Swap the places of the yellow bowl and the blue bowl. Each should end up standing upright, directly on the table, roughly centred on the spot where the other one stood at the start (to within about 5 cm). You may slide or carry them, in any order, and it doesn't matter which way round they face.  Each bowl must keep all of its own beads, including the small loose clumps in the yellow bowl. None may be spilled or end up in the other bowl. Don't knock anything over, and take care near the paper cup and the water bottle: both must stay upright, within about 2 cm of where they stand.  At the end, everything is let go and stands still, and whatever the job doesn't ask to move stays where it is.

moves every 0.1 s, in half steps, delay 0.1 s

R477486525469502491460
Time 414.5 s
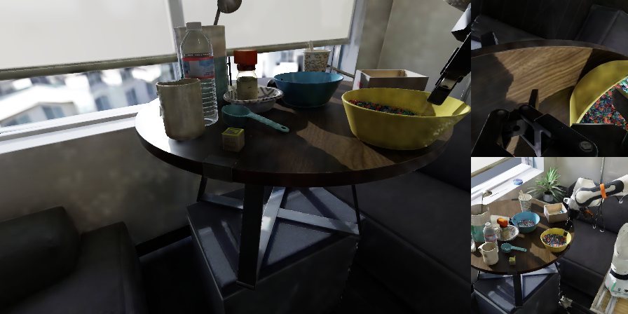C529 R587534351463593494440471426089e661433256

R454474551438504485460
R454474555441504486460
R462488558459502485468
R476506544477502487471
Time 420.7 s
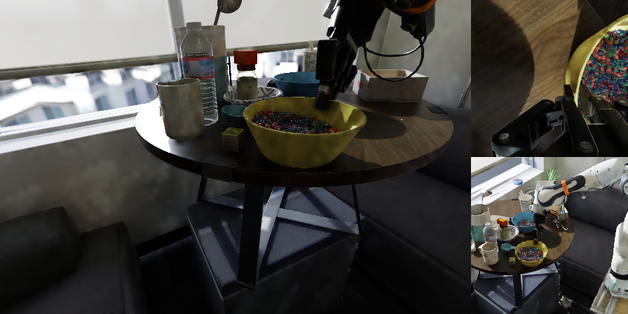C529 R537530347468589469436455438025e632427283

R502508495501498497519
R504508495501498497510
R506508499
R507508501
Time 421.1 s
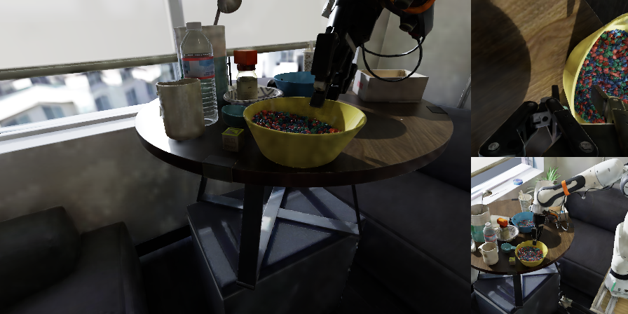C529 R536530346468589469436455437044e632427283

R507506501
R505504502
R505502502
R503502501
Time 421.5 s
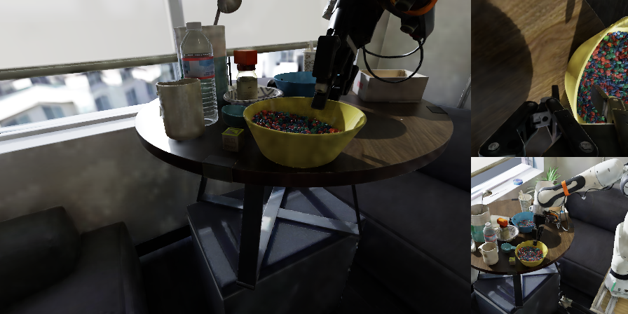C529 R537531346468590469436456437044e632427283

hold
R515456521
R528414542
R550392589500512500500
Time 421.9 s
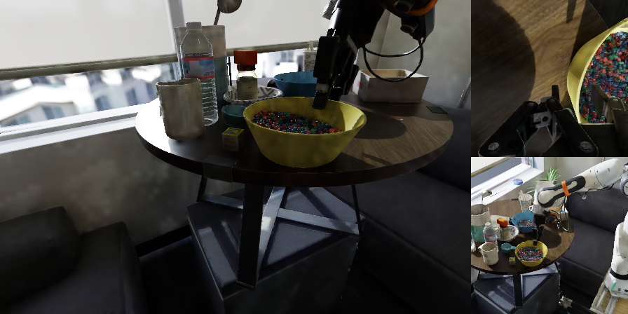C529 R538529349469590471436457436044e633427283

R570386626496522500500
R586420654495528498500
R589456663492530497500
R582486663493528495500
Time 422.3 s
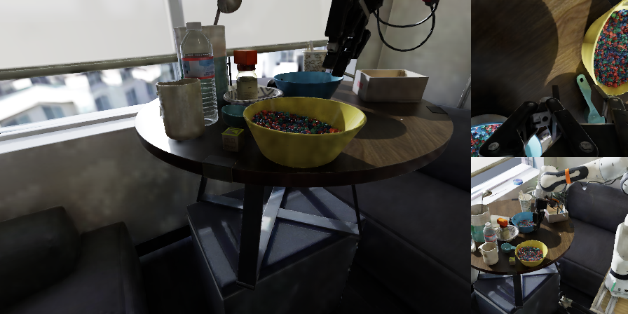C529 R550515369463590476430456443044e634427286

R572504661493526495500
R564508658491522496500
R559504658490522498500
R558504659491520500500
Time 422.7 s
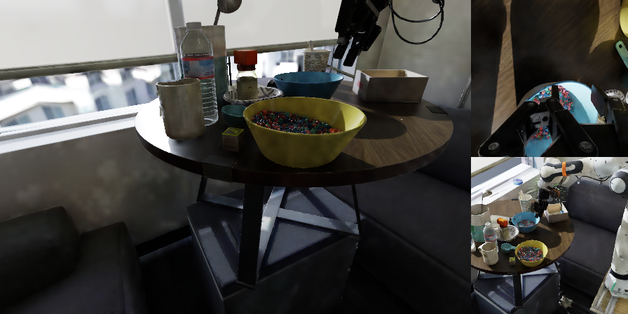C529 R563516392462591482421458454044e629429294

R557508662491518500500
R537514627492512502500
R517518595492504502500
R498514553492500502500
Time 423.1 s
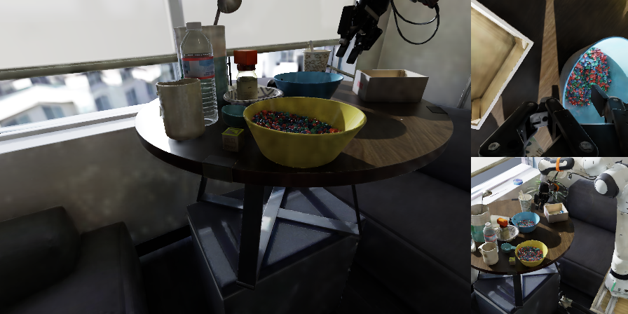C529 R572518412461591486417458462044e622433305

R488504524492496502500
R484494508493496504500
R488488502494496505500
R490486498494498505500
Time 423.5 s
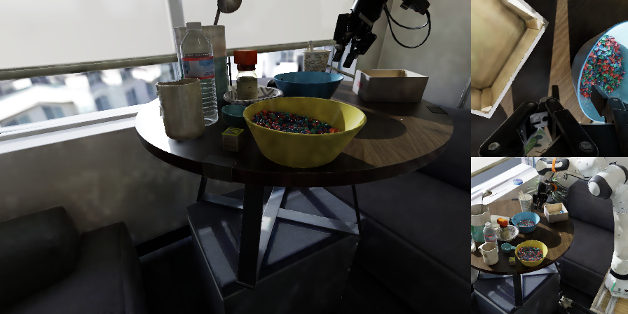C529 R572520416462591485417460462044e619436310

R491488496492498506500
R493492499494498505500
R496498500
R496502502
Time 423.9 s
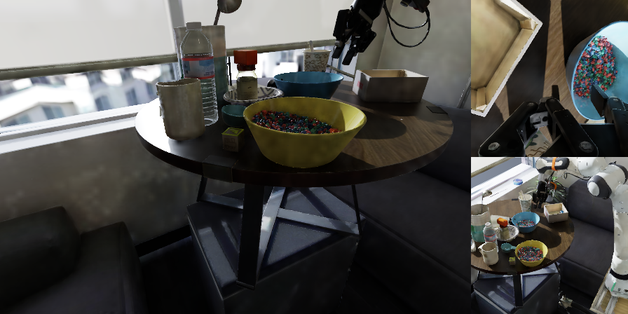C529 R571518416460590482418456463044e619436311

R496504500
R497502499
hold
hold
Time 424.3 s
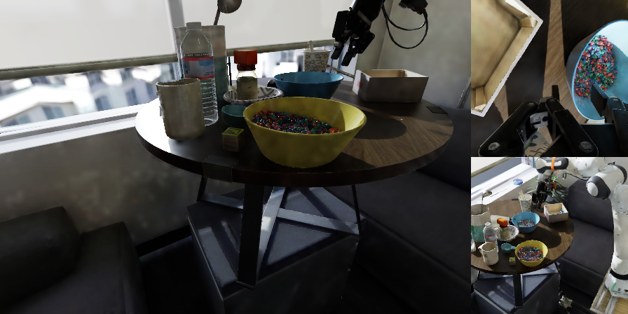C529 R570519416460590482418456463044e618437312

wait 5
R477546490
R453592484
R457592486
R470576495
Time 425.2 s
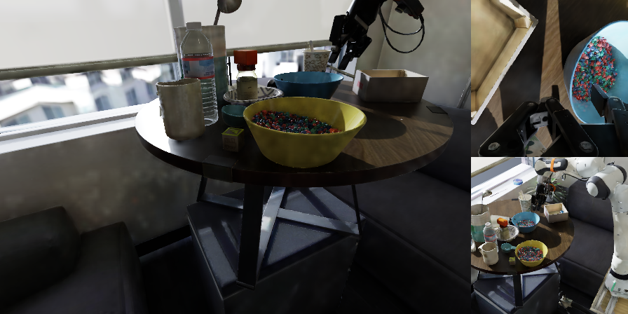C529 R566527413460589480419455463044e617438312

R488544502504502498493
R497518506506502499493
R499506507506502499460
R498504505506502499463
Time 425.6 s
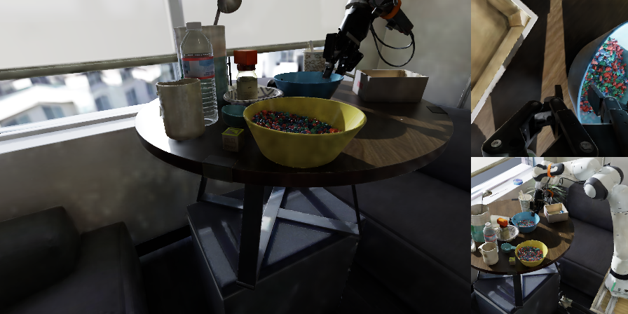C529 R565530414460589480419455463034e616439314

R498504501504502500466
R499504498502502499476
R500504496502502499485
R504502495502500499495
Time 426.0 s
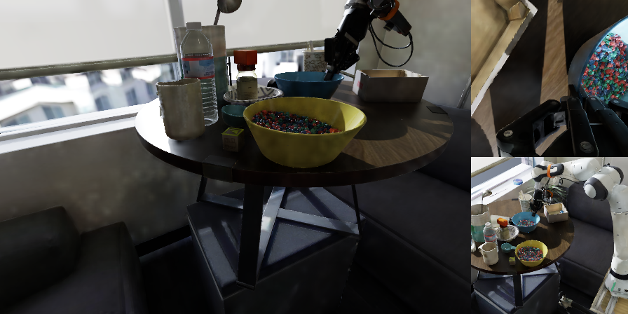C529 R564531414460590482418456463004e615438313

R506496495
R509488495
R512468494
R516448492
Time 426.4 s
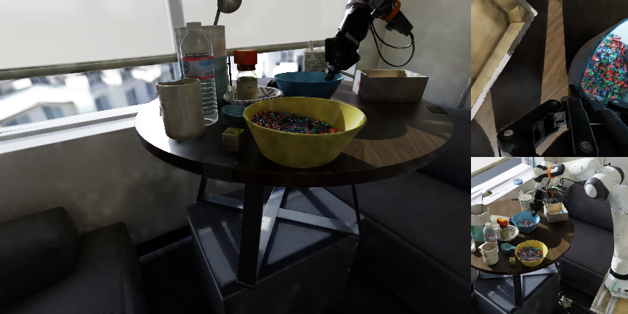C529 R565531414460590483418456463004e616438312

R512448492
R508454489
R504466487
R502476486495498498496
